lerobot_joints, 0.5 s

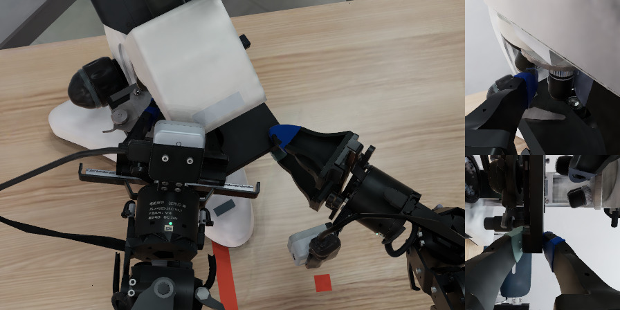R joints 29 13 -20 37 -65 -33 55, 418 -64 172, 68 73 0, 0 0 100, 17. L joints -23 -8 39 73 -11 24 1, 443 32 223, 98 -18 -11, -20 -97 -17, 32. Camera 131 23 824, 39 -6 -92, -15 -99 0
{"right_j1.pos": 29.1, "right_j2.pos": 13.2, "right_j3.pos": -19.9, "right_j4.pos": 36.8, "right_j5.pos": -64.9, "right_j6.pos": -33.5, "right_j7.pos": 54.8, "right_grip.pos": 17, "left_j1.pos": -22.6, "left_j2.pos": -7.8, "left_j3.pos": 38.6, "left_j4.pos": 72.7, "left_j5.pos": -11.3, "left_j6.pos": 23.9, "left_j7.pos": 0.5, "left_grip.pos": 32}

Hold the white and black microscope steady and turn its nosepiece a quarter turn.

{"right_j1.pos": 29.1, "right_j2.pos": 13.2, "right_j3.pos": -19.9, "right_j4.pos": 36.8, "right_j5.pos": -64.9, "right_j6.pos": -33.5, "right_j7.pos": 54.8, "right_grip.pos": 0, "left_j1.pos": -22.2, "left_j2.pos": -2.8, "left_j3.pos": 38.9, "left_j4.pos": 69.8, "left_j5.pos": -8.8, "left_j6.pos": 31.4, "left_j7.pos": 0.3, "left_grip.pos": 0}
